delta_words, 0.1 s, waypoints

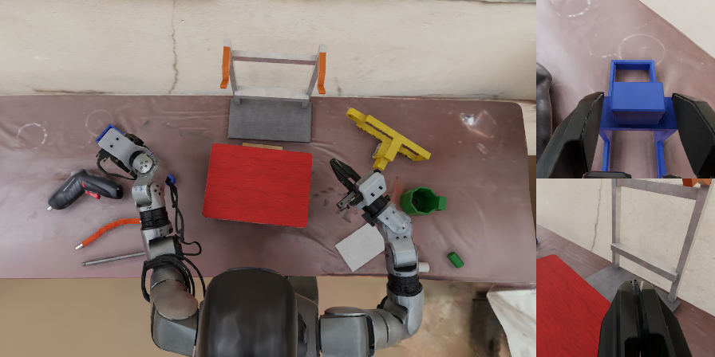R 155 641 146, -64 11 76, 76 -2 65, 0. L -364 770 223, -70 50 51, 59 1 81, 49. Camera 860, 2 98 17, 100 -2 0

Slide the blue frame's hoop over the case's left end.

R left 1 tipaway 0 L right 0 tipaway 0 close 43
